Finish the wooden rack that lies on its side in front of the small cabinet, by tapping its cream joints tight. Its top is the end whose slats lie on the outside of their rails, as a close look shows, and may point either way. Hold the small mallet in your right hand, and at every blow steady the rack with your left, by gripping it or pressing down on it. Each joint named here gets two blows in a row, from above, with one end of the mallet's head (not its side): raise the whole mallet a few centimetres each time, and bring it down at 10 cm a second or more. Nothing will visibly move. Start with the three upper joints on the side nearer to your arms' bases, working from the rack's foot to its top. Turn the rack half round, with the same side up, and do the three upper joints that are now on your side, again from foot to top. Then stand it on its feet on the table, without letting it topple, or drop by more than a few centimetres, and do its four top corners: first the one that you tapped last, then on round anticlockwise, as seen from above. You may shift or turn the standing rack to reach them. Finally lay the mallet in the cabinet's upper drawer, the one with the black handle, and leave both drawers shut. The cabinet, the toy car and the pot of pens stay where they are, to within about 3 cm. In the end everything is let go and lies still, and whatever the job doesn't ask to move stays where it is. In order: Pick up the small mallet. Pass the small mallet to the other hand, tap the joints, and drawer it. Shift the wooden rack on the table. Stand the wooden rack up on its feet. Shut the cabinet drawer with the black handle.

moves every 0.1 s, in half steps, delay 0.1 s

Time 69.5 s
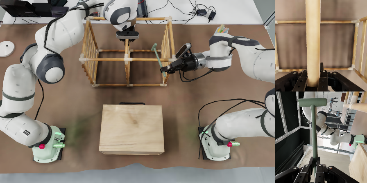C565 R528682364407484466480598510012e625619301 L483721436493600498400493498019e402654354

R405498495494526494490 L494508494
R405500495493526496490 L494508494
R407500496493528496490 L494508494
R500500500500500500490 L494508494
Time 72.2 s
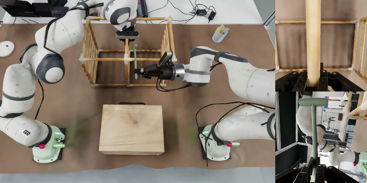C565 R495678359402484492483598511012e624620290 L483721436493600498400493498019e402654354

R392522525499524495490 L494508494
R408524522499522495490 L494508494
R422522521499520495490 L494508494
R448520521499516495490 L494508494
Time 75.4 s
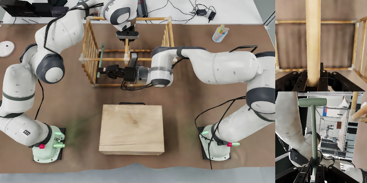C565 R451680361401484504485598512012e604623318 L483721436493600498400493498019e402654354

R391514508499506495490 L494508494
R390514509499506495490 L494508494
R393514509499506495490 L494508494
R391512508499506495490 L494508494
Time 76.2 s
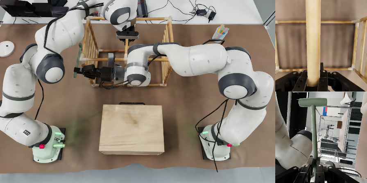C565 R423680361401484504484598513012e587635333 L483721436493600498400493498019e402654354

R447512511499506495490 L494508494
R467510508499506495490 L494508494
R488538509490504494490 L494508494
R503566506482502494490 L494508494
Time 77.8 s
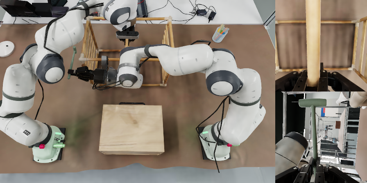C565 R416689362401485505485599506012e580643339 L483721436493600498400493498019e402654354

R516538500484502500490 L494508494
R502466501503504499490 L494508494
R499406497516506496490 L494508494
R500364493527506493490 L494508494
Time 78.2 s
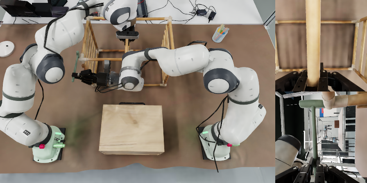C565 R417694363402484506484599501012e580644341 L483721436493600498400493498019e402654354

R504386493523506493490 L494508494
R508426491514504492490 L494508494
R509474489507504492490 L494508494
R508504491502502492490 L494508494
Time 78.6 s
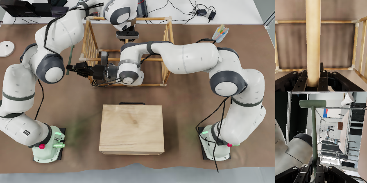C565 R416677363402482506483598512012e582640337 L483721436493600498400493498019e402654354

R506514494501502491490 L494508494
R506514494501502491490 L494508494
R506508494500502493490 L494508494
R504502493 L494508494
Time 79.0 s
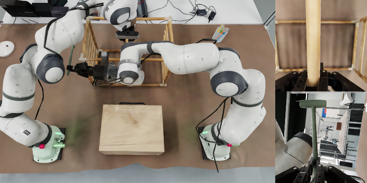C565 R417679363401485506486598512012e583639336 L483721436493600498400493498019e402654354

R505496496 L494508494
R504494498 L494508494
R504494500 L494508494
R504496500 L494508494
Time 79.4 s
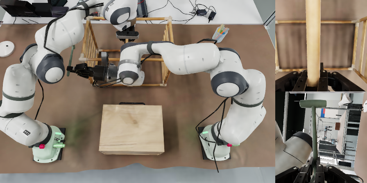C565 R417679362401486506487598512012e583639336 L483721436493600498400493498019e402654354

L494508494
L494508494
L494508494
L494508494
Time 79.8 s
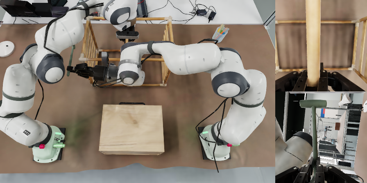C565 R417678362401487506487598512012e583638336 L483721436493600498400493498019e402654354

L494508494
L494508494
L494508494
L494508494
L494508494
L494508494
L494508494
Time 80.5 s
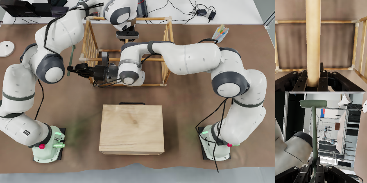C565 R417679362401487507488598512012e583638336 L483721436493600498400493498019e402654354

L494508494
L494508494
R528498500 L494508494
R556496500 L494508494
R583492498 L494508494
R601486495 L494508494
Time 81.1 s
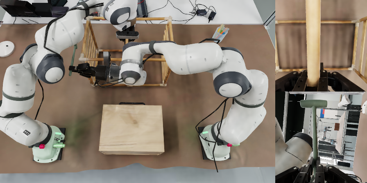C565 R420679363401487507488598513012e586636335 L483721436493600498400493498019e402654354

R609480488499496502490 L494508494
R611476482500494500490 L494508494
R611472477500492500490 L494508494
R610470472500490500490 L494508494
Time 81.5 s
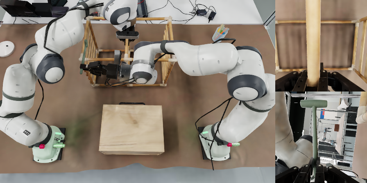C565 R434677365401487508489599513012e595629328 L483721436493600498400493498019e402654354

R603470468500488500490 L498478496
R598472468501488498490 L500450500502500501490
R577476469501488498490 L500440500
R577472469501488498490 L498426499503490499490
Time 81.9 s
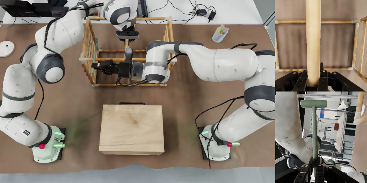C565 R448674364401488506489599513012e604623317 L484721436494600498400494498019e402654354

R581468469500488500490 L497410498502478501490
R588464469500486500490 L493412496503462502490
R594460467498486499490 L494420494503448502490
R598458465499486497490 L495434492503440502490
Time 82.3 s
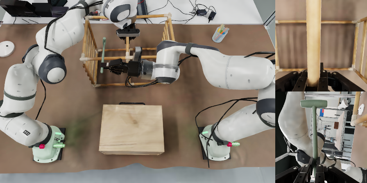C565 R459671362401489504490599512012e611620306 L484717437494600498401494490019e403656354

R597456462499486497490 L493442491502436504490
R596456459502486497490 L493446491502436504490
R594456458500486496490 L492446490502436504490
R593456457500486496490 L493444491503436502490
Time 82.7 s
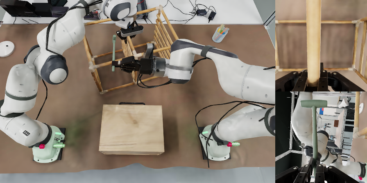C565 R473665361400491501491599512012e620620293 L484716437495600496407494463019e404657355

R591456456499484497490 L492442490503436502490
R589456455499484497490 L492440490502436504490
R586456453500484496490 L492440490502436504490
R584456452499484495490 L493440489502436504490
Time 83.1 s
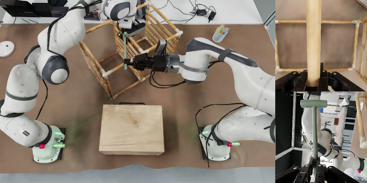C565 R487659359400492498491599512012e629622281 L484717437496600495422493438019e405658355

R583456449499484495490 L494440490503436502490
R582456451499484495490 L493442489503436502490
R582456451500484493490 L493440489503434502490
R580456452500484493490 L493440489503434502490
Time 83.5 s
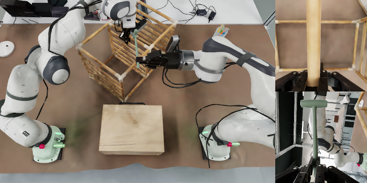C565 R500652357400493494492599512012e637627271 L485717436497600493443493418019e405658355

R579454454500484493490 L493440491503436502490
R576454454500482493490 L493438491503436502490
R575454456500482493490e535538453 L493436491505436503490
R575452460498482492490e529536459 L494436490505438503490
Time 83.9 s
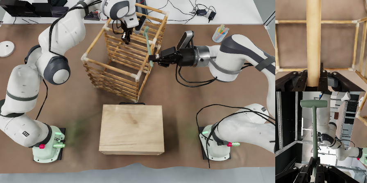C565 R513644353401495489493599512012e644632262 L485717436499600491469491405019e405658355

R574452465499484490490 L494434490506440501490
R557464474499488490490 L494434490506452501490
R551458484501488491490 L493434491506454501490
R549448492502490489490 L492434490506452501490
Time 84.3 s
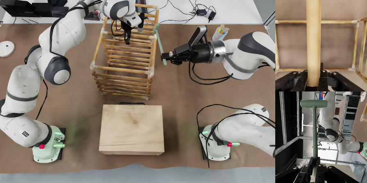C565 R524636350401495483493599511012e649637257 L485717436500600491493491401019e405658355

R538454499502490489490 L492436490506456501490
R521466501501492491490 L492436490504452500490
R504484500499494490490 L491438488504446500490
R494498499499494490490 L491438488504440500490
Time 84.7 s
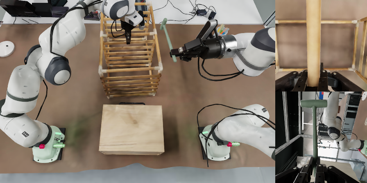C565 R530629349402496481494599512012e650639255 L486717437501600491513491401019e405658354

R493502500499494490490 L491438488506438501490
R493502500501496491490 L489436487506436501490
R493500500501496491490 L489436487506436501490
R492500502500496493490 L489436487506436501490
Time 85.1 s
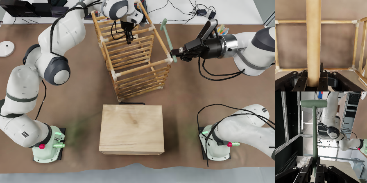C565 R530630349402497480495599511012e650639255 L486717437503600492539491409019e405656354

R492500505 L488436486504436500490
R491502507 L488436486504436500490
R492502505 L489436487504436500490
R495502501 L489434487504436500490
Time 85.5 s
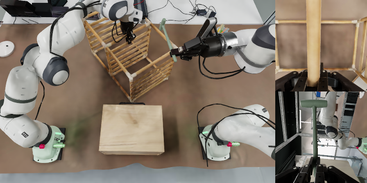C565 R530629349402500479497599511012e649638256 L486717437504600493564492424019e405654352

L489432487506436501490
L491420488506436501490
R504498498 L491408488504436500490
R504498498 L491400488505436499490
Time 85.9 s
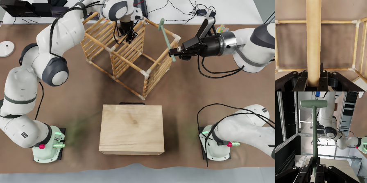C565 R529630350402500479498599511012e648637257 L486716437505600494583493445019e404653351

R504498498 L488396488505436499490
R504498498 L491398488504436498490
R502498497 L492404486502436497490
R502500497 L505388487500444484490
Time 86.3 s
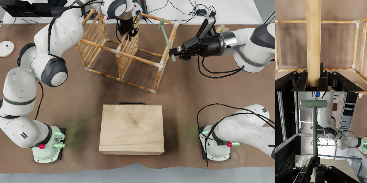C565 R529629350402500479498599511012e648637257 L487711438506600497595493471019e404651350

L517370487497450473490
L528352491500462461490
L534344494501470454490
L523366493502478462490
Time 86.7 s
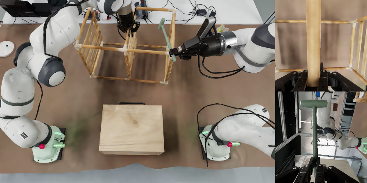C565 R529629349402500479498599511012e649637257 L491702438519598497598481492019e402648348

L528374489501486459490
L541378485500490453490
L558382485499492446490
L565382488500496442490
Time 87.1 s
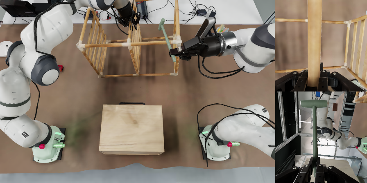C565 R529630349402500479498599511012e649637257 L497691440539592498592461498018e398644347

L565394488501498440490
L564402489502498441490
L543416486503498455490
L539420486503498460490
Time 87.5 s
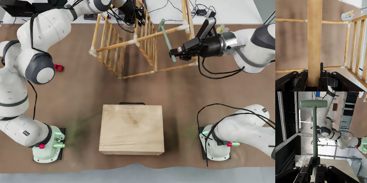C565 R529630349402500479498599511012e649638257 L509685442562578498578438500018e395642347

L535418484504498463490
L537414485503498460490
L528414484503498467490
L524414484504498470490
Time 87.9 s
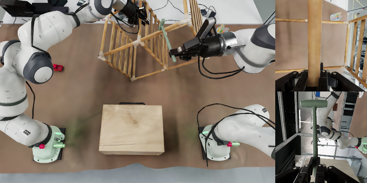C565 R529630349402500479498599511012e649638257 L515684442574568498568426501018e394642347

L518414485505500473490
L520412486505500473490
L520412486504498474490
L522412487504498474490
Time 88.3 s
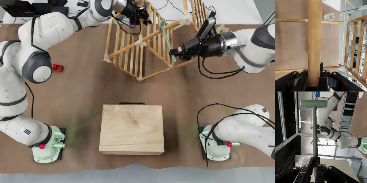C565 R529630349402500479498599511012e649638257 L517683443579561498561421500018e393642348

L523414488504498474490
L522414487504500474490
L516418489503500479490
L512420488503500483490
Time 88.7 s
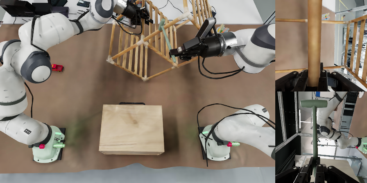C565 R529630349402500479498599511012e649638257 L520682442583555498555417500018e393642348

L508420491502498485490
L508420491503498488490
L508418491503498488490
L509418489503500488490
